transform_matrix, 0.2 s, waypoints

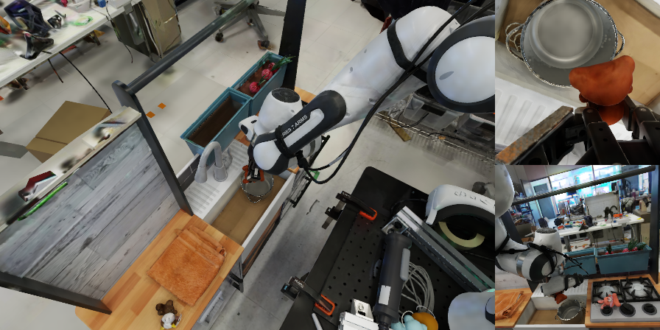R 641 -80 48, 15 21 -97, -55 83 10, 27. Camera 369 302 841, 32 -44 -84, -80 -59 0
matrix: -0.823 -0.548 0.147 0.641 -0.515 0.831 0.212 -0.080 -0.238 0.099 -0.966 0.048; gripper: 0.027

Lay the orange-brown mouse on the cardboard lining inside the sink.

matrix: -0.844 -0.515 0.151 0.636 -0.481 0.850 0.215 -0.022 -0.239 0.109 -0.965 0.038; gripper: 0.000
